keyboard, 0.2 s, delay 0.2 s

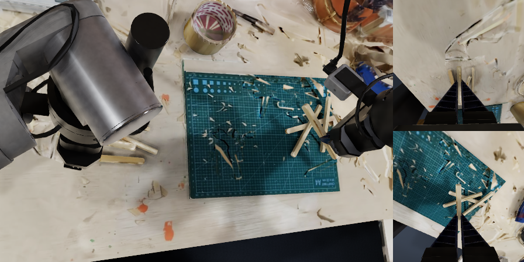R 467 643 162, -8 99 9, 78 1 63, 9. L 49 658 136, 0 100 0, 15 0 99, 9. Camera 703, 32 92 22, 95 -33 0

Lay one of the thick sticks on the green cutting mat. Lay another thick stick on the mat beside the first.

R> a22 r1 s2 e4 x9 L> a1 x9
